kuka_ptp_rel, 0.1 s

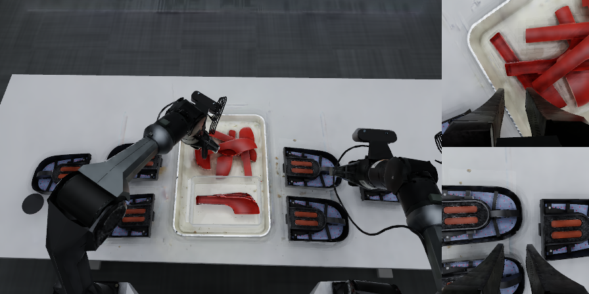R joints -8 70 -43 5 44 -6, 268 -313 150, 37 -2 -93, -7 -100 -1, 24. L joints -31 114 -88 12 55 -11, 394 85 95, 27 5 -96, -51 -84 -18, 24. Camera 1 -2 856, 43 1 -90, 0 -100 -2

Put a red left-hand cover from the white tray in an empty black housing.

R: PTP_REL {A1 -0.11, A2 -0.05, A3 0.03, A4 0.06, A5 0.03, A6 -0.13}
R: GRIP(24.6)
L: PTP_REL {A1 -0.62, A2 0.02, A3 0.06, A4 -0.33, A5 -0.50, A6 3.70}
L: GRIP(24.7)
